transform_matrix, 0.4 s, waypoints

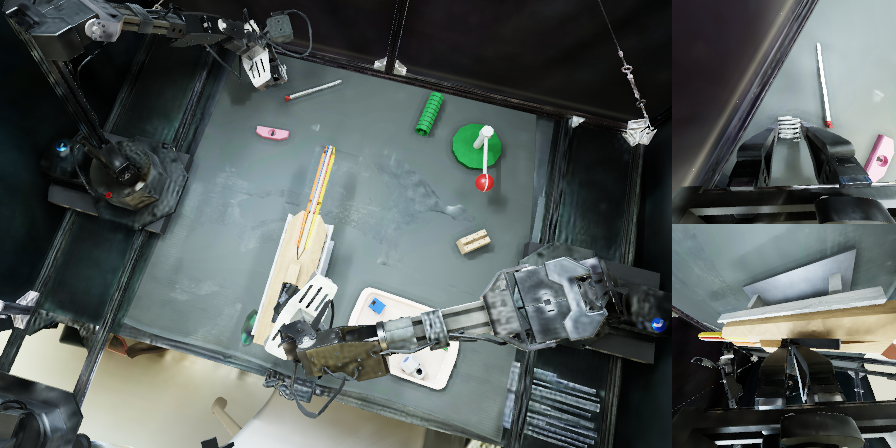R -146 64 139, 40 34 -85, -89 37 -27, 0. L 354 251 21, 28 -43 -86, -85 -52 -1, 33. Camera -204 -40 936, 24 7 -97, 26 -97 0
right matrix: -0.222 -0.887 0.404 -0.146 -0.866 0.370 0.337 0.064 -0.449 -0.275 -0.850 0.139; gripper: 0.000
left matrix: 0.443 -0.852 0.280 0.354 -0.733 -0.524 -0.435 0.251 0.517 -0.013 -0.856 0.021; gripper: 0.033

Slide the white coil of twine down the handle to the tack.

right matrix: -0.219 -0.892 0.396 -0.152 -0.865 0.365 0.345 0.063 -0.452 -0.267 -0.851 0.143
left matrix: 0.450 -0.852 0.268 0.352 -0.733 -0.524 -0.433 0.252 0.509 -0.001 -0.861 0.028; gripper: 0.000
